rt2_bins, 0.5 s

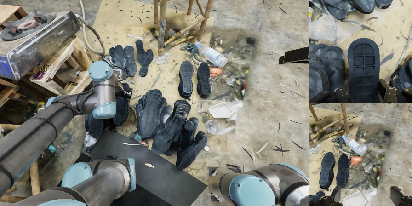R 373 -373 438, 53 0 -85, 0 -100 0, 88. L 402 238 86, 16 3 -99, -10 -99 -5, 56. Camera 77 11 762, 40 6 -91, 7 -100 -3

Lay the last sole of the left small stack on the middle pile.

0 128 128 128 128 128 128 0 128 128 119 128 128 128 137
